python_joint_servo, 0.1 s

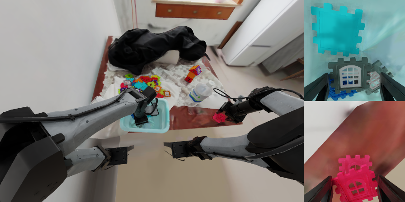R joints -54 93 59 -52 1 -2, 164 -463 48, 2 -6 -100, -79 -62 2, 57. L joints -43 96 58 -53 1 36, 196 40 30, -2 0 -100, -98 -18 2, 66. Camera 61 4 552, 41 -7 -91, -9 -100 4
right.servo_j([-0.945, 1.618, 1.028, -0.914, 0.019, -0.040])
right.gripper.move(0.057)
left.servo_j([-0.757, 1.667, 1.006, -0.920, 0.011, 0.629])
left.gripper.move(0.066)

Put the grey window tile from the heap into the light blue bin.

right.servo_j([-0.948, 1.614, 1.032, -0.915, 0.015, -0.043])
right.gripper.move(0.052)
left.servo_j([-0.756, 1.666, 1.013, -0.924, 0.014, 0.631])
left.gripper.move(0.065)
